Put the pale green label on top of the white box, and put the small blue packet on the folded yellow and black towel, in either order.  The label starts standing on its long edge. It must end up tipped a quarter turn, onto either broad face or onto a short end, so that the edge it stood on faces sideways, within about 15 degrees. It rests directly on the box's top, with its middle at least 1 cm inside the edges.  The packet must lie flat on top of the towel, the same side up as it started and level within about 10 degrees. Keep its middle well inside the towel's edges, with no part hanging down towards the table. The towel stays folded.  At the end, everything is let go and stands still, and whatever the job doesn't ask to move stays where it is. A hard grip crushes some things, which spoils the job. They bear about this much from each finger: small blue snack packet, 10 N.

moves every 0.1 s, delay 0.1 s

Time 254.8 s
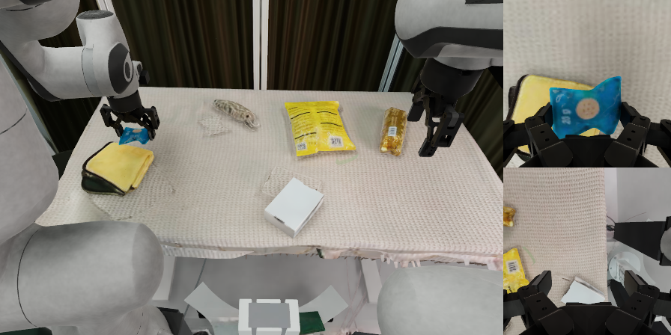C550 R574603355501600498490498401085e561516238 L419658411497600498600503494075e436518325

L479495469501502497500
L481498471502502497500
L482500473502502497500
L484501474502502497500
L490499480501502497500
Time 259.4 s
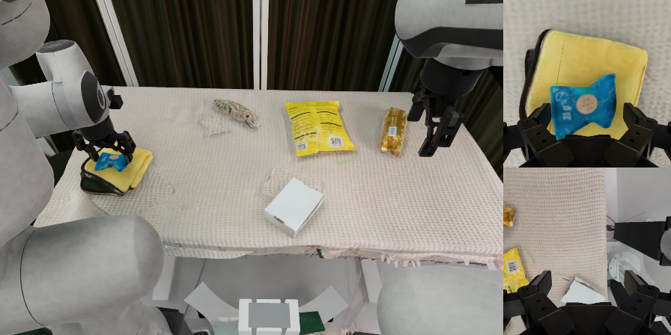C550 R574603355501600498490498401085e561516238 L406665397499600499600500492085e431517323

hold
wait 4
L500488500
L500475500
L500455500
L500436499
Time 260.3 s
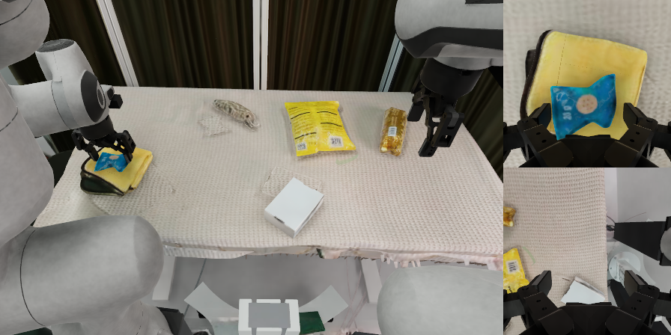C550 R574603355501600498490498401085e561516238 L406664397500600500600500492085e432517321

L500421499
L499413497
L498434494
L497459492
L496482491
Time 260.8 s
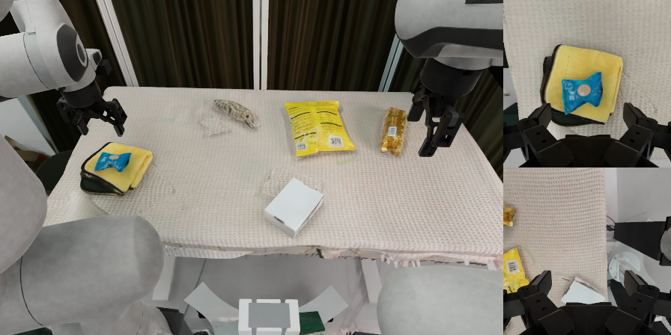C550 R574603355501600498490498401085e561516238 L407640399502600501600498492085e435511306

L495496491497499502500
L495501491496499502500
L495500492497499502500
L495499493497500502500
L495499494497500502500
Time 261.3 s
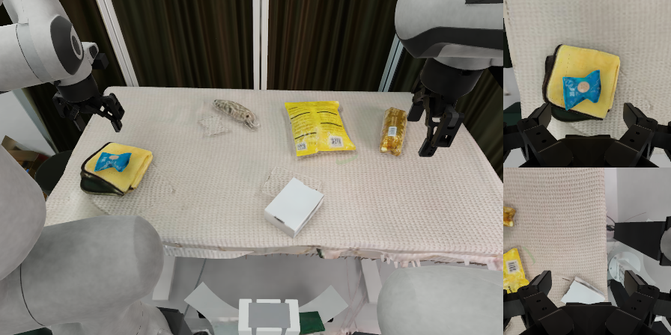C550 R574603355501600498490498401085e561516238 L407638398502600501600498492085e436510303

L495499494497500502500
L495499494497500502500
L495499494498500503500
L495499494498500503500
L496499496498499502500
L497499496
L497498496
L497498496
L498498497
L498498497
L498498497
L498498497
L498498497
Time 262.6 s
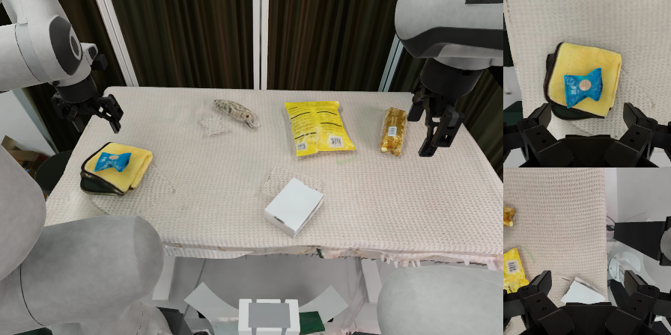C550 R574603355501600498490498401085e561516238 L406638398501600500600499491085e436510303

L498498498
L499498499
L501498500
L501498501
L501498501
